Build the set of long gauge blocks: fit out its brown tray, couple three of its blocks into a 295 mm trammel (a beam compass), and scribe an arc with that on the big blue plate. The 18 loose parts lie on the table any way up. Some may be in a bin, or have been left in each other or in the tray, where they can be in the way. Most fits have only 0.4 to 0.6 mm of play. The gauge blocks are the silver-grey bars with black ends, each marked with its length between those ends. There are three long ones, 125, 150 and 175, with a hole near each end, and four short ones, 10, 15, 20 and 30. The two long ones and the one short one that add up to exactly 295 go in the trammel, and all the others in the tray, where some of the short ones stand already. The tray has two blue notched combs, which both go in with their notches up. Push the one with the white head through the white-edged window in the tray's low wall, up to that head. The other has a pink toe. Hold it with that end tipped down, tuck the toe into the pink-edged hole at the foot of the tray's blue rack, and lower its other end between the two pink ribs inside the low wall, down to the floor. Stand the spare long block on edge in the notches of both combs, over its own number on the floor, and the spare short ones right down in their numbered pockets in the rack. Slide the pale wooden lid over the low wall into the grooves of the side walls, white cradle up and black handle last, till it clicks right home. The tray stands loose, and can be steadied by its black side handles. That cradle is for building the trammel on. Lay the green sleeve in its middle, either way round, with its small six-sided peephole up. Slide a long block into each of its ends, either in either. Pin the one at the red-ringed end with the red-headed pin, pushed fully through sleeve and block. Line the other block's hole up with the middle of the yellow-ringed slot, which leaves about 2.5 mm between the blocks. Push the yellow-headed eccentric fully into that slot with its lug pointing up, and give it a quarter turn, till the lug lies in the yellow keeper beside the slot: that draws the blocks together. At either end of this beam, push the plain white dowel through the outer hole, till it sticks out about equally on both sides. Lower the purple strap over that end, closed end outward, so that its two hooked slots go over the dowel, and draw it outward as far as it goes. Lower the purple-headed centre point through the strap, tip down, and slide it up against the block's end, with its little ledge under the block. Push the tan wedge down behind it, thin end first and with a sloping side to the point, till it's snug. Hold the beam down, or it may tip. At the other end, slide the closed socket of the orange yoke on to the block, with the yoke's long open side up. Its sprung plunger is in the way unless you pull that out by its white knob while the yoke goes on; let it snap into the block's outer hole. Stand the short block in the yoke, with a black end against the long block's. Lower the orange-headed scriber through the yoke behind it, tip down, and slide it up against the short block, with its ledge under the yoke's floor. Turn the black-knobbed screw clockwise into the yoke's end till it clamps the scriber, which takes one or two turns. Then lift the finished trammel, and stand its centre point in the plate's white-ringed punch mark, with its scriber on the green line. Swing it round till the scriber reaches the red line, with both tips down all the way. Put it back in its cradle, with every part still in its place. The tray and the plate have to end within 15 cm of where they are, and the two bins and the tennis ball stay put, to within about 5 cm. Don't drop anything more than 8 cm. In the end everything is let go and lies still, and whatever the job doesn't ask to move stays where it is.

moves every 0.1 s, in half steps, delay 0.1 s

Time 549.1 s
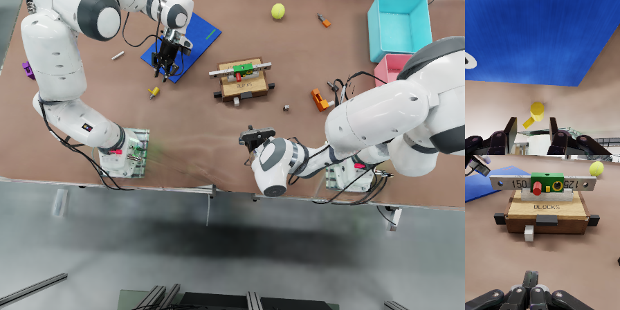C577 R526732329485561578598500520001e608599297 L419749394456564437584504445040e411617366

L502494500496500494500
L502492500496500494500
L504492500496500494500
L504492498
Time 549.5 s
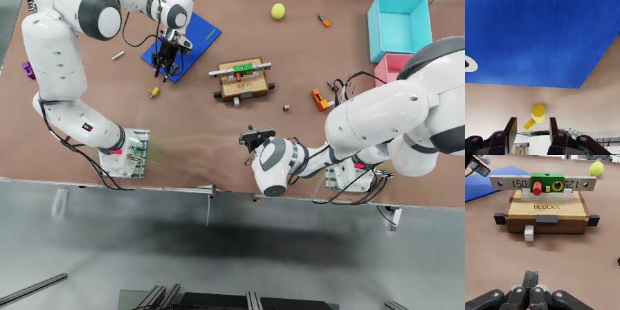C577 R526732329485561578598500520001e608599297 L419749395456564437584503445040e411617366

L504492496
L506492494
L506494492
L506494494
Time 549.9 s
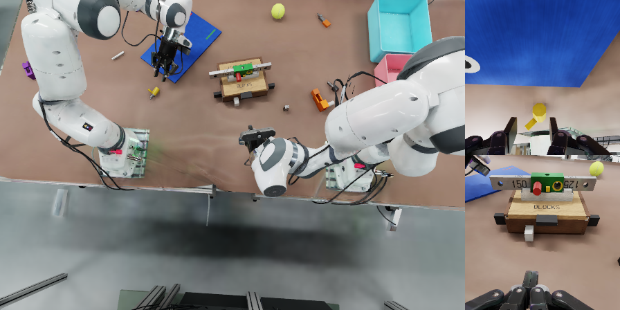C577 R526732329485561578598500520001e608599297 L419749395457564436584501445040e410617367

L504496494
L504496496
L502498498
hold
